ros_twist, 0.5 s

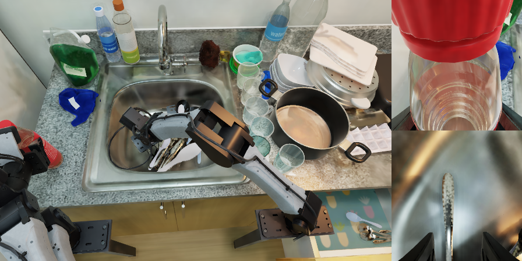R 343 134 -98, 34 21 -91, 55 -84 1, 40. L 216 403 151, 89 24 -39, 26 -97 1, 57. Camera -87 5 733, 48 -7 -87, -7 -100 4

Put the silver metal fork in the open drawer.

right_twist: {linear: {x: -0.007, y: 0.012, z: -0.080}, angular: {x: 0.00, y: 0.00, z: 0.00}}
right_gripper: {position: 0.040}
left_twist: {linear: {x: 0.001, y: 0.001, z: 0.001}, angular: {x: 0.01, y: -0.01, z: 0.00}}
left_gripper: {position: 0.098}
